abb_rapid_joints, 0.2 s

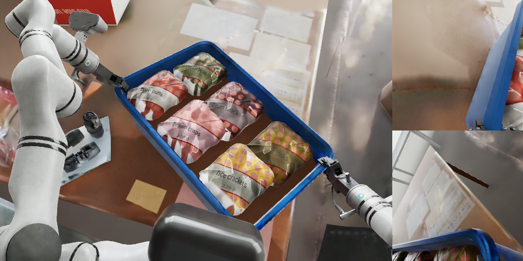R joints 1 94 -71 -122 -118 -77 237, 388 -256 181, 68 34 -65, -41 -56 -72, 23. L joints -81 -77 117 -29 82 90 -126, 472 320 165, 23 -37 -90, -23 -92 32, 19. Camera 1 -2 952, 45 9 -89, 27 -96 3
T_ROB_R: MoveAbsJ [0.8,94.5,-71.5,-121.8,-117.9,-77.5,236.9], vmax, fine, tool0;
T_ROB_R: g_MoveTo 22.5;
T_ROB_L: MoveAbsJ [-81.4,-76.8,116.6,-28.7,81.9,89.9,-125.8], vmax, fine, tool0;
T_ROB_L: g_MoveTo 19.2;

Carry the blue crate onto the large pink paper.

T_ROB_R: MoveAbsJ [1.0,94.2,-71.1,-122.1,-117.7,-77.3,236.8], vmax, fine, tool0;
T_ROB_R: g_MoveTo 0.0;
T_ROB_L: MoveAbsJ [-81.9,-76.1,116.5,-28.5,81.7,90.0,-125.8], vmax, fine, tool0;
T_ROB_L: g_MoveTo 0.0;
